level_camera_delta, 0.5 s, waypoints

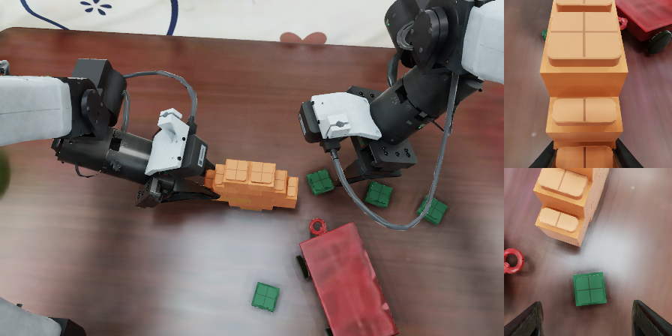R 96 485 213, -51 85 -15, -23 3 97, 58. L -72 511 193, 84 54 -11, -11 -2 -99, 29. Camera 566, -3 92 39, 100 3 0

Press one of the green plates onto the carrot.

R504514506503489504501 L500500500500500500471
